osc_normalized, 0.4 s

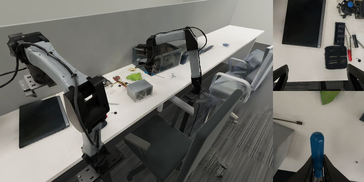R 305 -221 106, -2 -1 -100, 30 -96 0, 16. L 276 440 297, 46 -1 -89, 0 -100 1, 98. Camera -318 469 647, 59 -52 -61, -66 -75 0

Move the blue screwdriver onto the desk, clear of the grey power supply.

[0.007, -0.032, -0.333, -0.001, -0.001, -0.010, 1.00, 0.000, 0.000, 0.000, 0.000, 0.000, 0.000, -1.00]
